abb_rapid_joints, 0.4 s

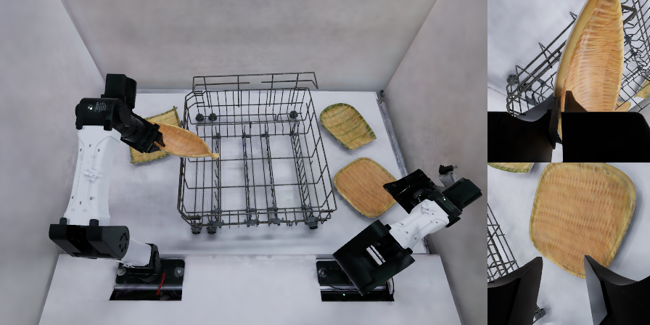R joints -59 60 42 -38 -42 0, 212 -437 137, 79 -2 -62, -45 -70 -55, 46. L joints -3 82 101 -85 1 -61, 276 258 284, 42 -4 -91, 77 -52 37, 7. Camera -194 28 952, 53 -1 -85, 0 -100 1
T_ROB_R: MoveAbsJ [-59.0,60.3,42.2,-37.8,-41.8,0.4], vmax, fine, tool0;
T_ROB_R: g_MoveTo 46.3;
T_ROB_L: MoveAbsJ [-2.6,82.0,101.3,-84.8,1.0,-60.6], vmax, fine, tool0;
T_ROB_L: g_MoveTo 6.9;

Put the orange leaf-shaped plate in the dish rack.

T_ROB_R: MoveAbsJ [-75.3,67.2,35.0,-47.2,-56.0,-3.2], vmax, fine, tool0;
T_ROB_L: MoveAbsJ [-14.4,90.1,108.3,-82.1,1.9,-40.3], vmax, fine, tool0;
T_ROB_L: g_MoveTo 0.0;
